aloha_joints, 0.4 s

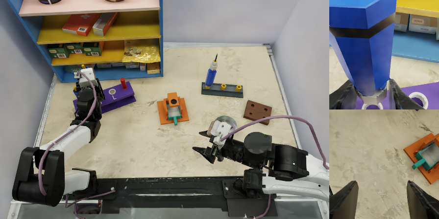R joints 75 29 42 -29 14 -8, 103 -89 262, 47 84 -28, 88 -43 18, 47. L joints -10 71 26 36 -23 -4, 381 309 172, 96 24 -15, 25 -97 2, 29. Camera -165 22 949, 49 0 -87, -1 -100 0
[-0.172, 1.243, 0.462, 0.625, -0.397, -0.077, 0.33, 1.303, 0.510, 0.727, -0.500, 0.238, -0.133, 0.54]

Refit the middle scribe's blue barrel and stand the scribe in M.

[-0.160, 1.354, 0.376, 0.817, -0.377, -0.059, 0.00, 1.303, 0.510, 0.727, -0.500, 0.238, -0.133, 0.55]
